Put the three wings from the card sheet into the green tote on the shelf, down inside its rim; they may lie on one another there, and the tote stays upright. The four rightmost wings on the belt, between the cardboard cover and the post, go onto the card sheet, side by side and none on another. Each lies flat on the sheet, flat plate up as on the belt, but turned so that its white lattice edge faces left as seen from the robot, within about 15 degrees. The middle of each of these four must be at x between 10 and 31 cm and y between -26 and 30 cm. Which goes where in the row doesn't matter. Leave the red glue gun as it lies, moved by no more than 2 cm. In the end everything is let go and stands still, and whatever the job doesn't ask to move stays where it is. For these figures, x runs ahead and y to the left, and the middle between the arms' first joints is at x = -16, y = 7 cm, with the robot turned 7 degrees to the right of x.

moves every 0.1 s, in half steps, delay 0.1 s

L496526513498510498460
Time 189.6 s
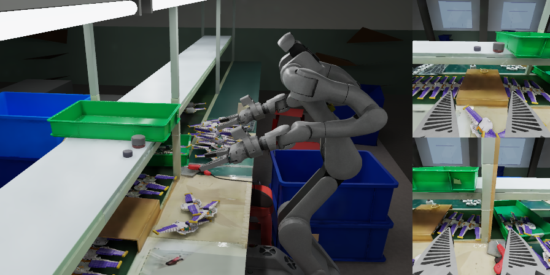C520 R513673761409538514515501599119e666618712 L494671635408537513514499599119e654617609

L489550526495520497460
L487562534494528497469
L485560536494528497494
L485558538495530495500
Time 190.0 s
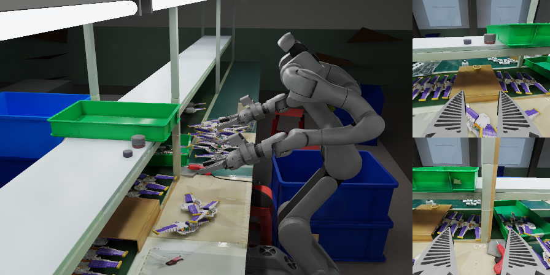C520 R513673761409538514515501599119e666618712 L492682640412541526530503595070e649623603

L483558539495530495500
L483560537493530495500
L483560535493530495500
L483558535493532495500
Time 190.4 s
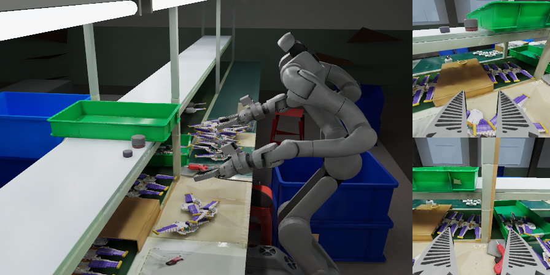C520 R513673761409538514515501599119e666618712 L490695647421546542549505587069e638631593

L483558535493532493500
L482558533493532493500
L482558531493532493500
L482558533493534493500
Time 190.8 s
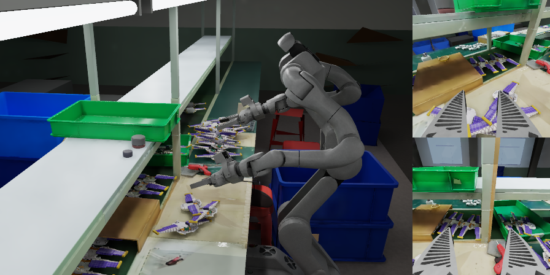C520 R513673761409538514515501599119e666618712 L488707654435552555567506574069e622637584

L482558533493534491500
L482556533493534491500
L480556531493536491500
L480554527491536491500
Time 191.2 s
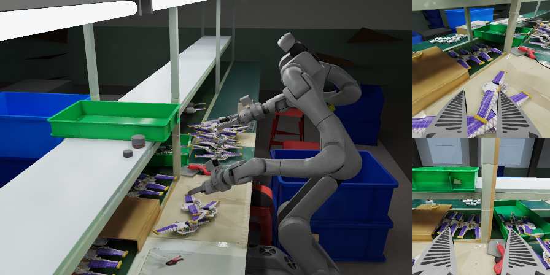C520 R513673761409538514515501599119e666618712 L487721661455559566584503555069e603641577

L477548521491534491500
L479526509494520497500
L477520505492518497500
L490530516493522495500
